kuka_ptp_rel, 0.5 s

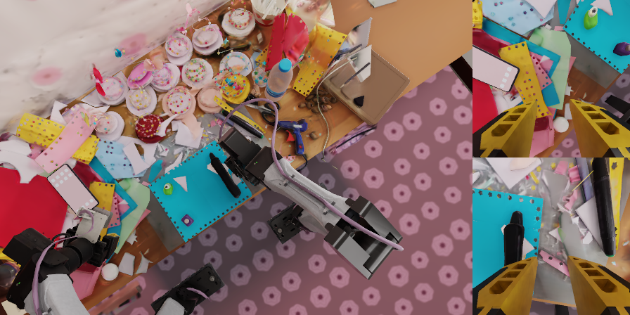R joints 14 78 37 -32 0 5, 248 -147 49, 28 8 -96, 16 -99 -3, 42. L joints 22 91 66 -62 15 76, 279 276 120, 14 -21 -97, -81 -58 1, 47. Camera 182 -89 899, 8 -6 -99, -57 -82 0

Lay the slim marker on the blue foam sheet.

R: PTP_REL {A1 -15.95, A2 -0.63, A3 -6.33, A4 12.71, A5 -10.72, A6 -17.70}
R: GRIP(41.7)
L: GRIP(47.3)
